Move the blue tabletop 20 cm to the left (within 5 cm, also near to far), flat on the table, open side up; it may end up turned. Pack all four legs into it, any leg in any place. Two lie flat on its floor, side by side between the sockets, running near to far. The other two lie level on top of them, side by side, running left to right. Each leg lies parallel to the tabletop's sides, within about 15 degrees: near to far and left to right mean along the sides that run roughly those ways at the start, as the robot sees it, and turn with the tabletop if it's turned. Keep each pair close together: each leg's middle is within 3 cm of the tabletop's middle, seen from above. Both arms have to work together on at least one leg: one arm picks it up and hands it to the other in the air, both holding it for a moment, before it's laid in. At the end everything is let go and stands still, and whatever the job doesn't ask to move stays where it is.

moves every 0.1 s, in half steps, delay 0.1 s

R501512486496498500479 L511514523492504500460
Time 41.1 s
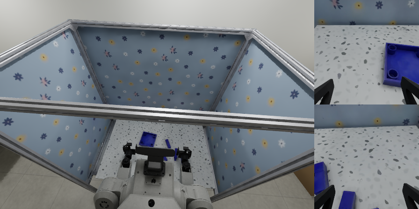C548 R573803381508538592600501491089e554789223 L447799388504537593600500496089e445789230

R502526472490496501479 L521520551486506503460
R504536460486496499489 L527518572484508503469
R506526470490498499500 L522494559494506502490
R504522472490496499500e525488476 L517498555494506504500
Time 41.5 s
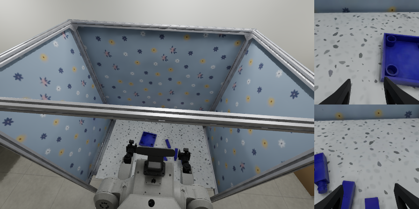C548 R574807377507544590600501492067e555788220 L451806395507548587600500492044e444793239

R504526468490494501500e526486474 L521516555486508505500
R506528464488494499500 L528528564482508503500
R504526470490498499500 L516498557494504502500
R502524472490498499500 L518496557494506502500e486512571
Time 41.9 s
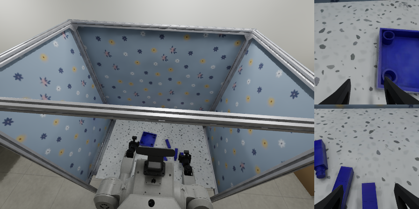C548 R575811371504550587600500495067e559786216 L456812404510558581599501488044e443796252

R500526468490496501500 L524510559486508503500e483510583
R504528464488494501500 L524524563482508503500
R504526470490496499500 L514498557494506502500
R506520476492498499500 L515492549496504502500
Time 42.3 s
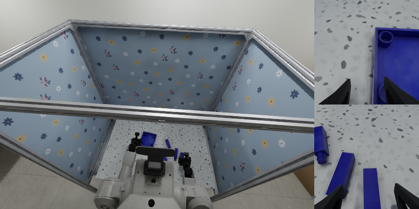C548 R574816366502555583600501497067e560784213 L460818413512566574599501483044e442798265

R503516480494498498500 L513502541494504502500
R503516480494496498500 L512508537492504500500
R503516480494496500500 L510500531494504500500
R503514484 L508490532
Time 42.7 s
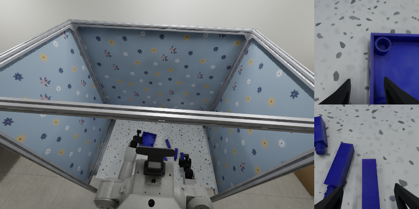C548 R575818363500558581600501499067e562782211 L463821418514571569598500480044e440799275

R503512488496500498500 L502490526498502502500
R501510488 L496494524498502504500e415484545
R501510488496498500500 L493494522498504504500e427484543
R501510488 L486490527500502506500
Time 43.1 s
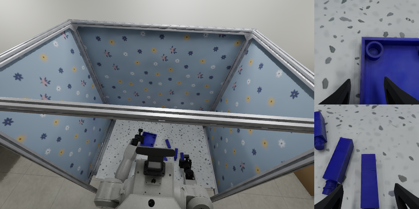C548 R575820361500560580600501499067e563782209 L467823421516574565597499477044e430797282

R503510488496498498500 L496490524
R503510490 L499488520502500500500
R502506494 L505488512e477492519
R502504496 L502488508e477492515
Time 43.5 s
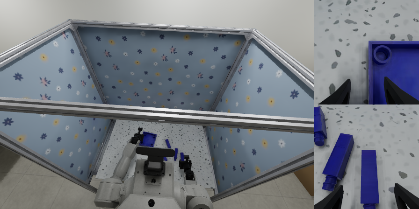C548 R575821360500561579600500500067e563781209 L465823424515574565598500478044e425796285

R502504496 L495486510
R502504496 L489484513
R502504496 L495484510
R502504498 L500488508
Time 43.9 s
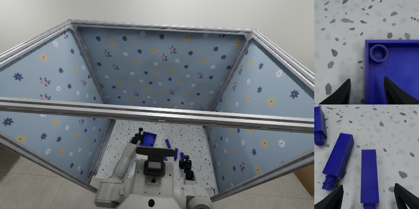C548 R575821360500561579600500500067e563781209 L466823424515575565597500477044e423795286

L500492504
L500496502
hold
hold
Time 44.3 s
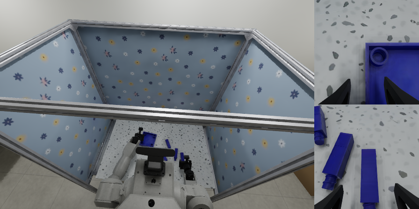C548 R575821359499561579600500500067e564781208 L466822424515574565597500477044e423795287

R500520502 L500516502
R500534502 L502532504
R502540502 L498538504
R498522504 L496526500e473492510
R499514508 L500518500e469490514
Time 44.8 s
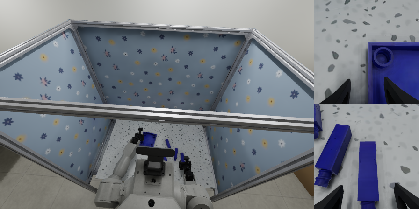C548 R576827359500562579600500500067e564781209 L466826425515574566598500478044e422795287

R499514508 L492516504
R498518506 L490518507
R498516504500498502500 L494518504
R498514504 L496516502e477490513
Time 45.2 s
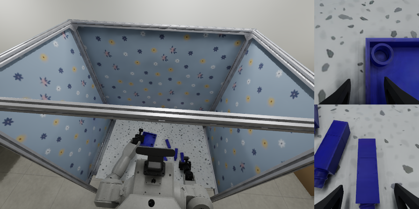C548 R576830359500562579600500500067e564782210 L466829425516574566597500477044e418793289

R500514506 L498516502e471488516
R500514506 L494514504
R498508504 L488510505
R498502504 L494504502
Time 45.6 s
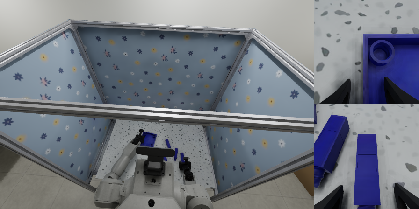C548 R576833360499562579600500501067e564782210 L467832425516574565597500477044e415792290

R498498504 Le488496507
R498500504 Le490496507
R498500504 L494498502
R498500504
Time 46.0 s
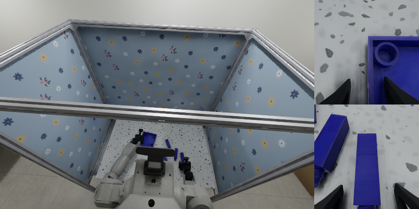C548 R576833360499562579600500501067e564782210 L465832426515574566597500478044e414792291

L502504498
L502504498
hold
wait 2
R498498500500500500460 L502500500498500500460
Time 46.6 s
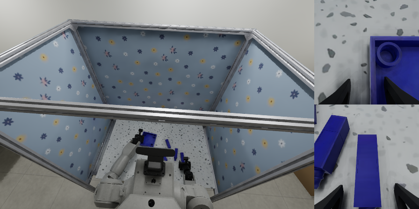C548 R576833360499562579600500501067e564782211 L465832426515574566597500478044e414792291

R500498500500500500460 L502500500498500500460
R500498500500500500462 L500498500500500500470
R500498500500500500483 L498496502500500500490e475488512
R500498500500500500486 L500498500500500500494e471486514
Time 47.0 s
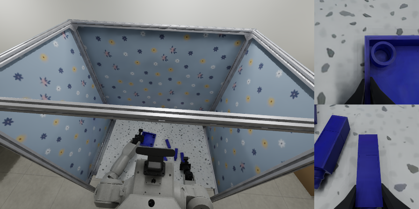C548 R576833360499561579600501501029e564782211 L465832426515574566598500478007e413791291

R502498500500500500486 L498496500500502500494
R500498500500500500486 L496498500500500500494
hold
R500478500 L488494499500498500494e467484510
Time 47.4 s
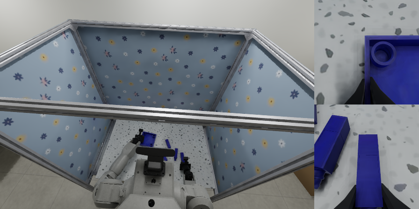C548 R576833360499561579600501501029e564782211 L466832426515574566597501477007e409790293

R500458498 L472492496500494500494e456480505
R490436507502496498490 L456490499
R483430513502490498490 L458494499500494502494
R481432515502488498490 L470492498
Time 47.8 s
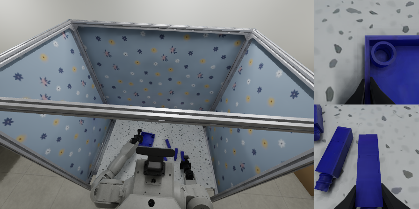C548 R574825361497562579600500503029e566782211 L461831426513574565598501480007e405788293

R466452528502478498490 L474496494500494500494e468484498
R448470541504470498490 L473498490e462480498
R460484537504474498490 L470494496502496500494
R468490538504476496490 L470494498502496500494
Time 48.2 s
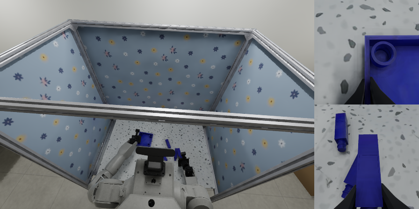C548 R565816366484560578598501519029e574783215 L456832424511575565599500483007e400786292

R456496541502472494490 L468492498502494500494e470484498
R456496533502476496490 L478494495e468482502
R466490540504476496490 L468494498500496500494
R461492543504472496490 L466496498500494500494
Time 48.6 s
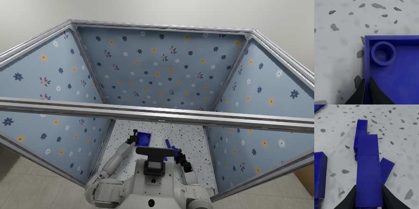C548 R557816372472560575593499536029e584786224 L450831424509575566599500486007e396784291

R460496535502474498490 L476494498
R469488542506476496490 L478496495502496500494e470482500
R459492545506472494490 L471500492500494500494e464478498
R458496535504476496490 L466494498
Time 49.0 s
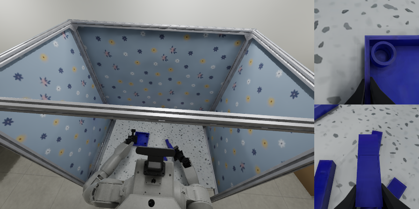C548 R545816379456560567583497556029e593787236 L445831423507575566599500490007e393782290

R467488544506478496490 L470494498502496500494
R459492547504472496490 L468494498502494498494
R460494537502474498490 L476496498
R471484548506478496490 L474500494500496500494
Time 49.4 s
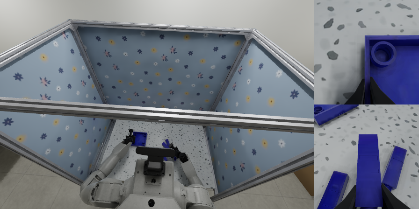C548 R536815386445560559571496570029e599788250 L439830423504574567600501493007e389779289

R459490547506472496490 L470500494500494500494e472482498
R458494535504476498490 L474498496e472480500
R467486546506478498490 L466494498500496502494
R461490545504474496490 L466494498502494500494
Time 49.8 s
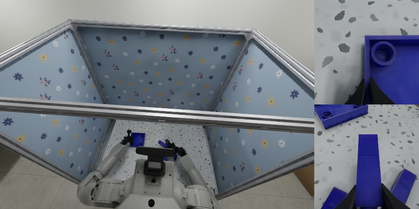C548 R529814391438559551560493580029e603788263 L434832421503575566600501495007e386777288

R464492534504478498490 L478494497
R488486533506490498490 L490496497
R476492534504484498490 L484500495500496500494
R452498535502472498490 L472498496
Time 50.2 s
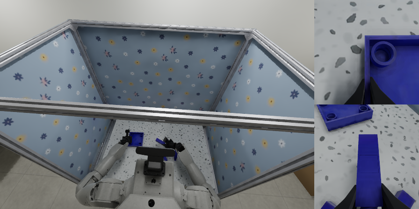C548 R523813397432559543548491587029e603788274 L430831422501574567600501498007e384776288

R466492536504480498490 L476496498e480486499
R486480537506492500490 L482496499500496500494
R470486534504482500490 L478496497
R446498535502470498490 L472500494500494500494
